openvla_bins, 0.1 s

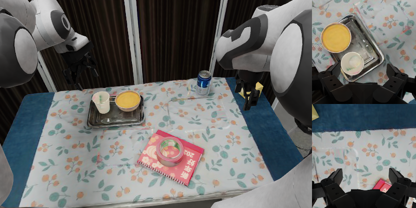R 306 -16 833, 3 70 72, 8 71 -70, 85. L -269 -88 931, 29 75 60, -50 65 -57, 85. Camera 804, -3 -70 -72

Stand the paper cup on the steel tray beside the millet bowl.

128 128 128 128 128 128 254 128 128 129 128 128 128 255
